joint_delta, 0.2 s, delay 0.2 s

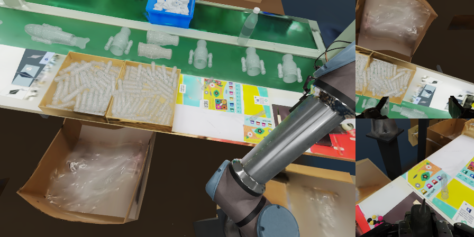R joints 31 -50 66 -65 -87 4, 407 -709 119, -29 57 -77, 89 45 0, 31. L joints 72 -126 112 -103 -81 -16, 377 370 423, 49 1 -87, -2 100 0, 88. Camera 75 2 757, 45 -19 -87, -21 -97 11

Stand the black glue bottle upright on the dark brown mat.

R501511523467500500469 L500500500500500500501
